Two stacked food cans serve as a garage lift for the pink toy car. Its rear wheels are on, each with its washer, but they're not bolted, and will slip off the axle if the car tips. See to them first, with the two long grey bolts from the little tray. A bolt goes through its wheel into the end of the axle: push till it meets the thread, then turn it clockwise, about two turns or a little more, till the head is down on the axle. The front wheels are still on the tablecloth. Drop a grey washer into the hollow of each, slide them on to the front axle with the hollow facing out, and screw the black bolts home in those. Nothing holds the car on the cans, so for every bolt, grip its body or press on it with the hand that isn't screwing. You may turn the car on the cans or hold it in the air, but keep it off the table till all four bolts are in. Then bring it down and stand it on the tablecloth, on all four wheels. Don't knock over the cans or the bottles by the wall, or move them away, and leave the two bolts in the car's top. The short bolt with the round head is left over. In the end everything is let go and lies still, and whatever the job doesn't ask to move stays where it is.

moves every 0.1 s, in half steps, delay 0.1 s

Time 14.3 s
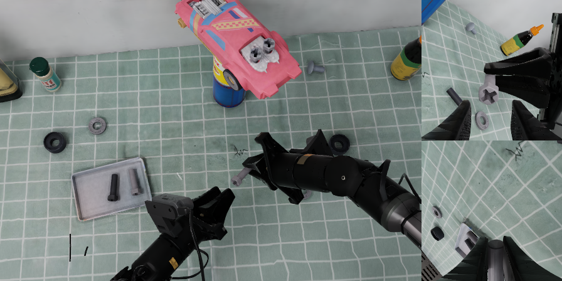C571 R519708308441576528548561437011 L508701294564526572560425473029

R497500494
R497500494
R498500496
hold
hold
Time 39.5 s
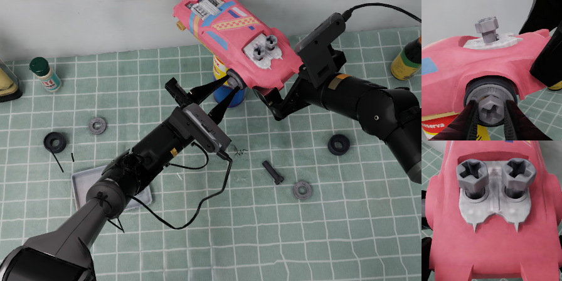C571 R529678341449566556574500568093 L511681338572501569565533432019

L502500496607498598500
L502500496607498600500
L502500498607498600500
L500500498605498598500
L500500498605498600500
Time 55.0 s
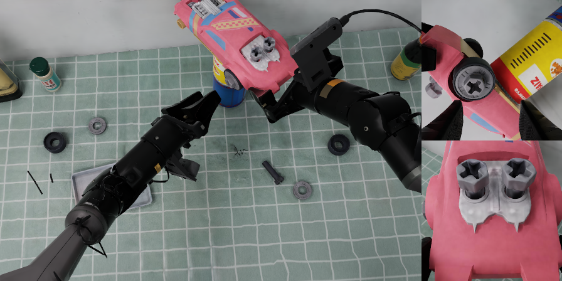C571 R527678339454566560579500561092 L500683333564513576447579531041

R464500479500548502490 L456544498437458470500
R465500483502548502490 L457544492437458468500
R465500487502550502490 L457544488439456468481
R465498493502550502490 L455544486439454468481
R464498497502550502490 L455546486441452468490
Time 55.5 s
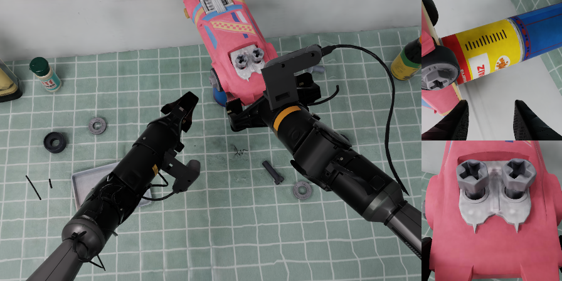C571 R519678334475566571594499534092 L492690332546534582464592481028

R466498499502548500490 L455546486443450467500
R474498502502540500490 L455544488447448467500
R482498502502532500490 L457542490449446467500
R490498503502518500490 L457542490451446467500
R496498504502508500490 L459540488451444467500
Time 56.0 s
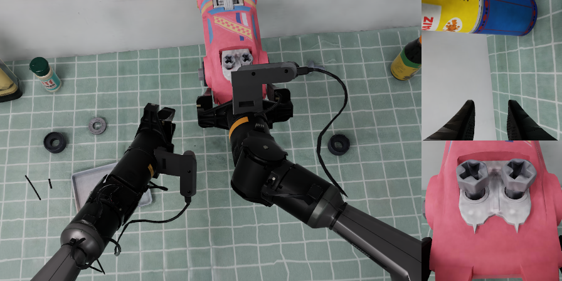C571 R513678333496566575600499506092 L482700328526558577503579439023

R498498504 L459542486451444469500
R497496506 L459546486450440471500
R497496506 L459550486452440473500
R497496506 L457554484452438473500
R498496504 L458552482454436476500
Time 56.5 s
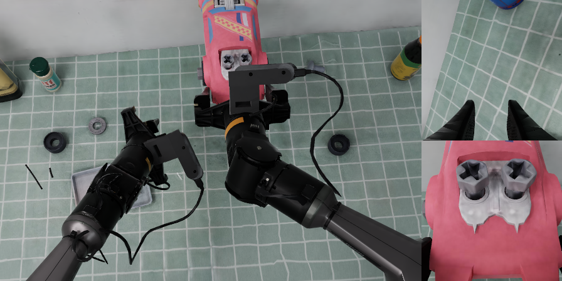C571 R513678333497566575600499505092 L476706325514574566540556428023

R498496504 L459550482454436476500
R498496504 L462548480454434478500
R500498502 L462546478454434478500
L464546477454432480500
L466544475456432482500
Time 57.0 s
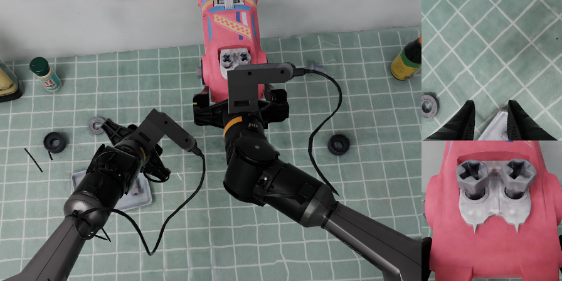C571 R512678333497565576600499505092 L469714321503590543580524445023

L468542473455432484500
L470540473455432486500
L472538473457430488500
L473536471457430488500
L475532471459434490500
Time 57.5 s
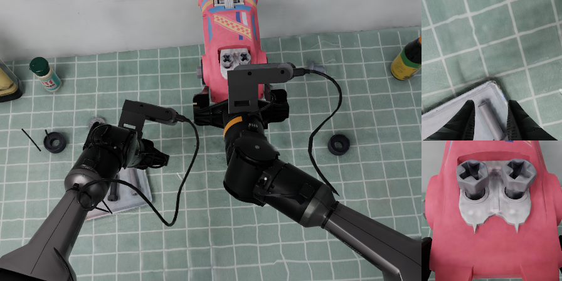C571 R512678333497565576600499505092 L464721317498598518599504485023

L479528472461440492500
L482522474466450495500
L486518477470458495500
L488514479474468498500
L490512483478476498500
